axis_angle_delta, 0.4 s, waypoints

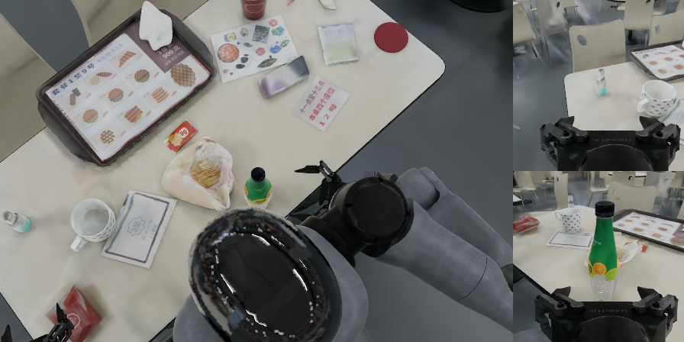R 167 -240 112, 66 55 -51, 64 -77 0, 102. L 306 341 182, 80 -21 -57, -27 -96 -2, 102. Camera -51 49 1416, 23 -19 -95, -65 -76 0

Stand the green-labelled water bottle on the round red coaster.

right position: 6.3 5.4 -4.8; rotation: 0.72 -0.68 0.16 0.4
